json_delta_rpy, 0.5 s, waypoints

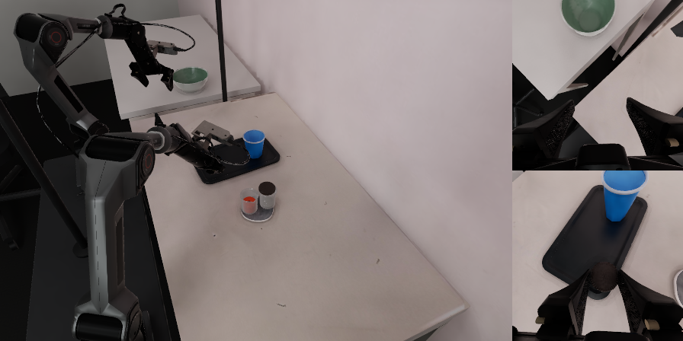R 307 103 49, 50 28 -82, 51 -86 1, 44. L 230 480 144, 21 24 -95, 76 -65 0, 94. Camera 142 -600 702, 29 67 -69, 92 -39 0

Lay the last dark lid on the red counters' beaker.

{"right": {"position": {"x": 6.0, "y": -157.0, "z": 67.6}, "rotation": {"roll": 1.0, "pitch": -0.4, "yaw": -15.5}, "grip": 0.33}, "left": {"rotation": {"roll": 0.0, "pitch": -0.1, "yaw": 0.0}}}
